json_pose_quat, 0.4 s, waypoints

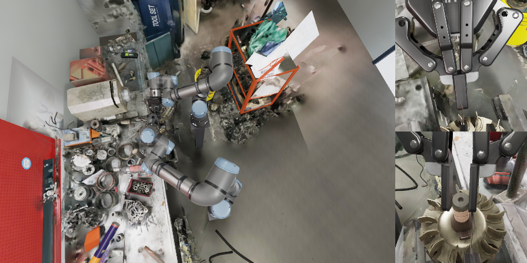R 315 -334 1064, 15 77 -63, 99 -15 5, 2. L 312 -284 1097, -8 -56 -83, -97 24 -7, 18. Camera 125 226 2312, -6 -31 -95, -98 19 0
{"right": {"position": [0.315, -0.334, 1.064], "rotation": [0.265, -0.678, -0.594, -0.342], "gripper": 0.002}, "left": {"position": [0.312, -0.284, 1.097], "rotation": [0.211, 0.580, -0.759, 0.204], "gripper": 0.018}}

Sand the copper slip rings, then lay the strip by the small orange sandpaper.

{"right": {"position": [0.321, -0.303, 1.069], "rotation": [0.266, -0.678, -0.594, -0.342], "gripper": 0.000}, "left": {"position": [0.313, -0.283, 1.097], "gripper": 0.000}}
